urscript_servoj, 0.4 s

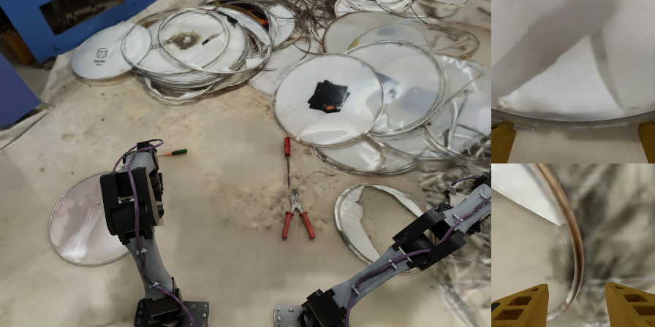R joints -58 151 148 -88 0 -43, 261 -609 70, 0 1 -100, -25 -97 -1, 42. L joints 16 118 78 -51 -7 -89, 344 313 15, -6 12 -99, 97 26 -3, 93. Camera -116 -5 945, 56 1 -83, 3 -100 1
servoj([-1.0157, 2.6284, 2.5796, -1.5334, -0.0002, -0.7573]) # right
rq_move(140) # right
servoj([0.2819, 2.0622, 1.3642, -0.8978, -0.1274, -1.5446]) # left
rq_move(0) # left

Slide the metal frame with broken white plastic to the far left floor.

servoj([0.4269, 2.1066, 1.4264, -0.9265, -0.1471, -1.4072]) # left
rq_move(1) # left
